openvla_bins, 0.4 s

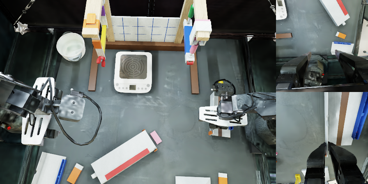R 273 125 783, 1 37 93, 99 12 -6, 3. L -210 72 568, 16 37 92, -6 93 -36, 59. Camera 836, 0 -36 -93

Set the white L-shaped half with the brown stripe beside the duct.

84 122 133 129 148 179 0 128 128 128 128 128 128 255
